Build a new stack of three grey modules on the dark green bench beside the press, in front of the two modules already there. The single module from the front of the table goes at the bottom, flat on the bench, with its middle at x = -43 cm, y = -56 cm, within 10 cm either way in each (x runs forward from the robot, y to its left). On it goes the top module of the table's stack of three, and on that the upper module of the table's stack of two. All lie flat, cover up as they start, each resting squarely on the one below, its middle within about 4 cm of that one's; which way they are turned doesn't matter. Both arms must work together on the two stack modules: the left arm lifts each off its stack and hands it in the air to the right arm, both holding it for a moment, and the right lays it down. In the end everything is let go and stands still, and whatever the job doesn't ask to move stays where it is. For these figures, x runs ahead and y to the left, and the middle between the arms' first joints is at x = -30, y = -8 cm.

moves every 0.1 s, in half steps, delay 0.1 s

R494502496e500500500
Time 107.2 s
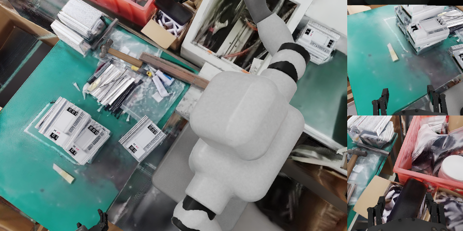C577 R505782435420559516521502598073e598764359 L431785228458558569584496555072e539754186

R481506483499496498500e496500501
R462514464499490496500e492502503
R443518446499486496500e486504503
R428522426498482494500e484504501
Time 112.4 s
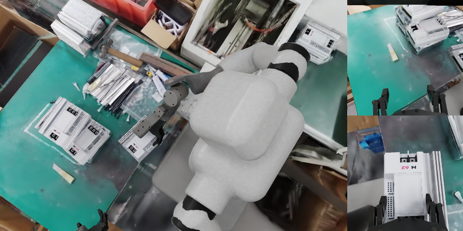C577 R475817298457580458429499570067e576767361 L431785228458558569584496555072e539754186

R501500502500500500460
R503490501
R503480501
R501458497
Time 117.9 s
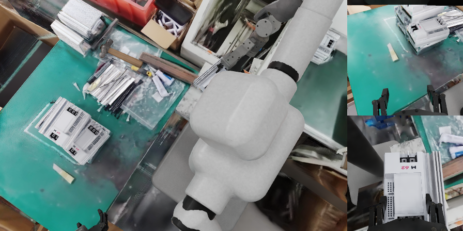C577 R550797351454579459434500575067e604668383 L431785228458558569584496555072e539754186

R578506488499506498490
R555506494499506496490
R558504490e507494491
R568500489502502499490e509492488
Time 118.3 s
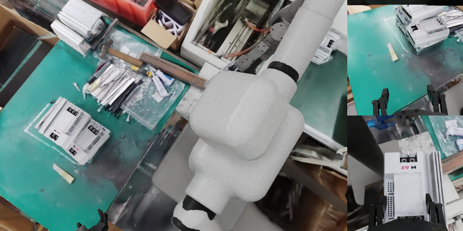C577 R562797347452578460436500577067e605667382 L431785228458558569584496555072e539754186

R578502488501506497490
R553502494
R556500491
R569498486503502497490
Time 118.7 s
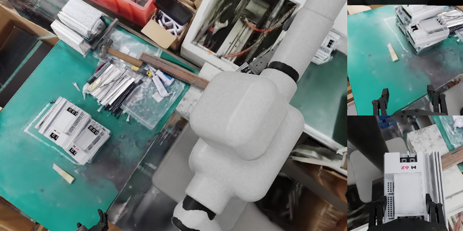C577 R572797345451578461438500578067e606666381 L431785228458558569584496555072e539754186

R585500481502502493490
R557500488
R557498488
R568496483503502497490
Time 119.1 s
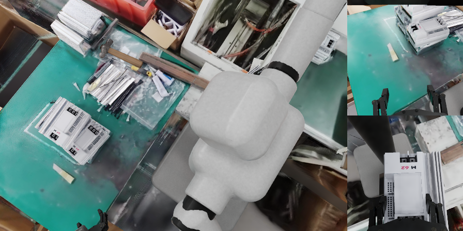C577 R584796342451579463438499579067e607667381 L431785228458558569584496555072e539754186

R583498477502502493490
R557498487500502494490
R558500490
R570502488503500497490
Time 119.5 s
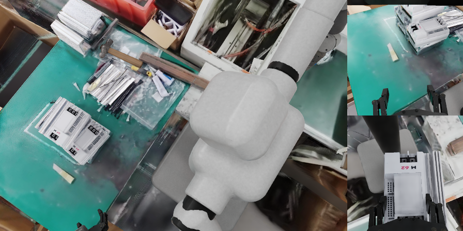C577 R594796339452580464439500579067e607668381 L431785228458558569584496555072e539754186

R586504485502500493490
R556502491e496522514
R555512500e500534517
R567524504
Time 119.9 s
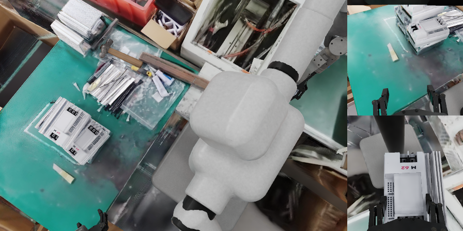C577 R605797337453581465440499580067e609673383 L431785228458558569584496555072e539754186

R583528507
R556516504
R547524513
R549538525
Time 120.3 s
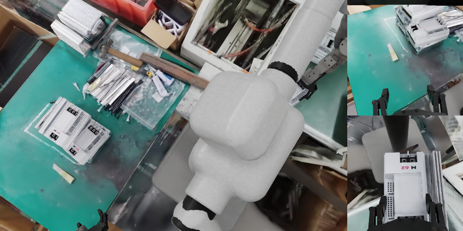C577 R616802339453581465440500580067e612682386 L431785228458558569584496555072e539754186

R559546530501500497490
R543528519
R541530520
R548540528498500501490
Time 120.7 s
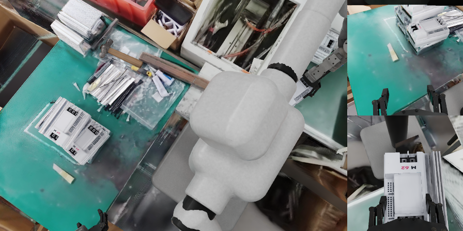C577 R624810344453581465441500580067e615693386 L431785228458558569584496555072e539754186

R554548534
R543530519
R540532518
R546542524
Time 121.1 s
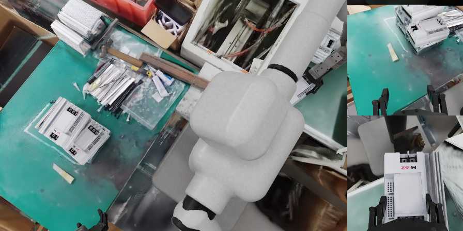C577 R630818349451580465441499581067e616703386 L431785228458558569584496555072e539754186

R550548527499498498490
R540530518
R530530507
R525534504
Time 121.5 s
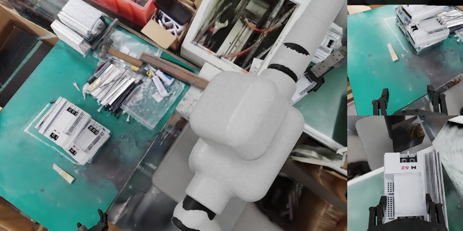C577 R636827354451580465441499581067e618715384 L431785228458558569584496555072e539754186

R520534502
R520526502
R520518502
R518514502
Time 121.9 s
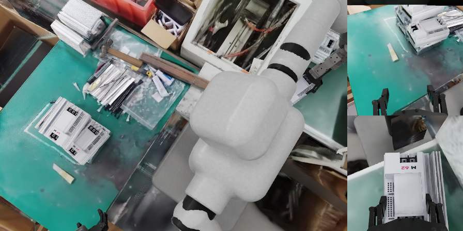C577 R636834354451579465441499581067e618721382 L431785228458558569584496555072e539754186

R517506500
R515506499
R515508499
R515510499
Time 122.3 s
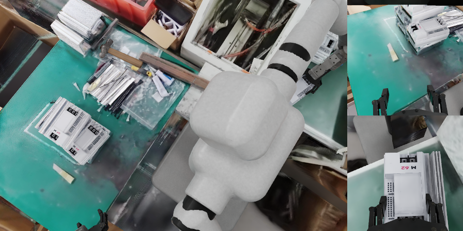C577 R637837355450580465441499581067e618725381 L431785228458558569584496555072e539754186

R516508499
R515506499
R515502499
R515498499
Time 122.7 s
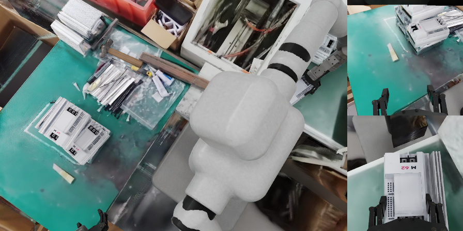C577 R637839355451580465441499581067e619727380 L431785228458558569584496555072e539754186

R515496499
R515494499
R515494499
R511496502
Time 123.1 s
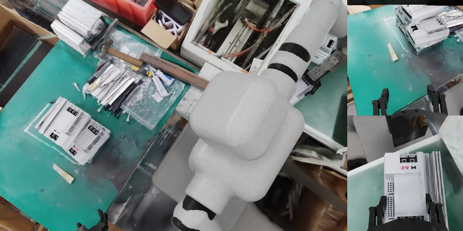C577 R638838354451580465441500581067e619727380 L431785228458558569584496555072e539754186

R507498502
R504498501
hold
hold
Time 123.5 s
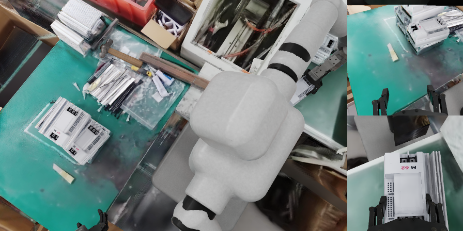C577 R639838354452580464441500580067e619727380 L431785228458558569584496555072e539754186

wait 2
R500506500
R499512498498502501490
R497514497
R499514496
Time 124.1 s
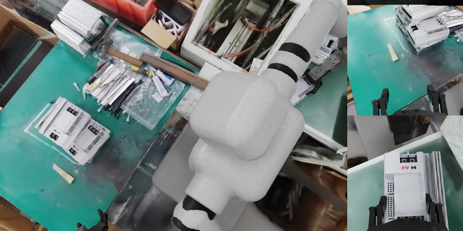C577 R639839355452580464441500581067e619728379 L431785228458558569584496555072e539754186

R499514498
R499512498
R497512497
R499514498
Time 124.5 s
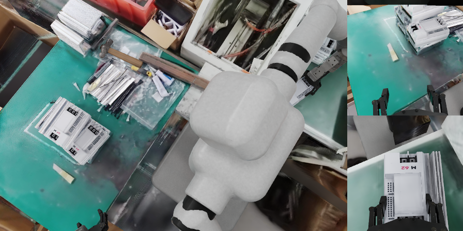C577 R639842355452580464441500581067e619731377 L431785228458558569584496555072e539754186

R499514498
R499516498
R500500500
R500500500500500500490
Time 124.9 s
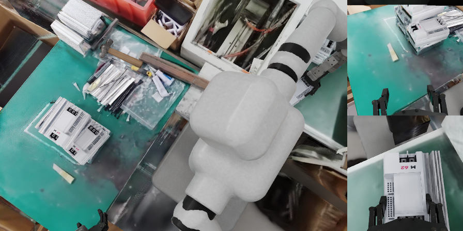C577 R639842355451579464442501581067e619732376 L431785228458558569584496555072e539754186

R498504501
R498504501
R497502499500500500514
R497502499500500500506
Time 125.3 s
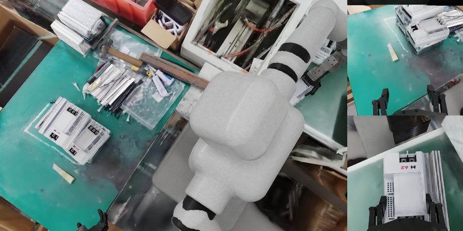C577 R639843355451579464442501581067e619732377 L431785228458558569584496555072e539754186

R497502499500500500505
R496504501
R496502501
hold
R498490501
R500480500
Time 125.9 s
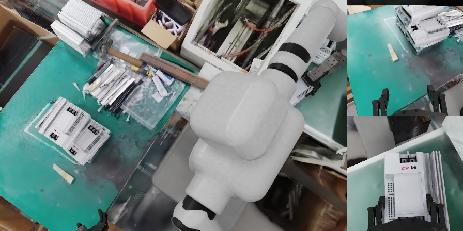C577 R639842354451579463442502581071e619730378 L431785228458558569584496555072e539754186

R501456502
R499438503
R499448504
R495466504
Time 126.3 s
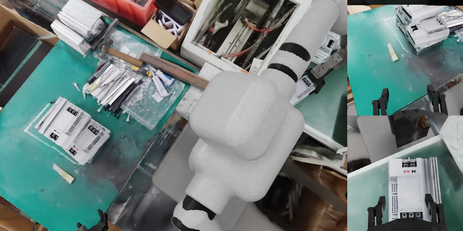C577 R640832354452580463441502581071e619723381 L431785228458558569584496555072e539754186

R494484502
R497494503
hold
hold
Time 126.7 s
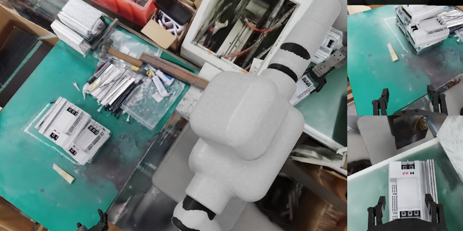C577 R639830354451579464442502581071e619720382 L431785228458558569584496555072e538754185

hold
L498498511500502500500
L495494523498504501500
L494494519e493476473
L494494519498504501500e491470467
L501502521495506498500
